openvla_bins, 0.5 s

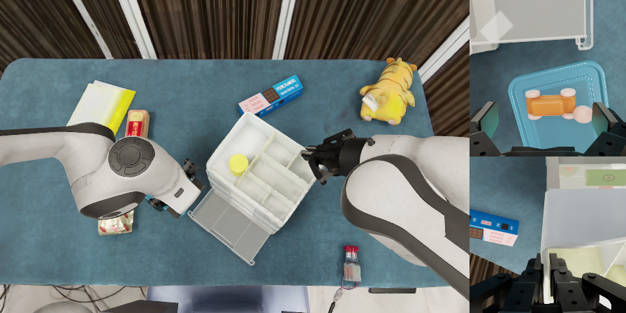R 161 -7 645, -50 -9 86, -60 75 -27, 5. L -141 86 798, 7 27 96, -65 74 -16, 80. Camera 845, -1 -35 -94

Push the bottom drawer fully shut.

128 128 128 128 128 128 0 131 141 84 130 144 197 239
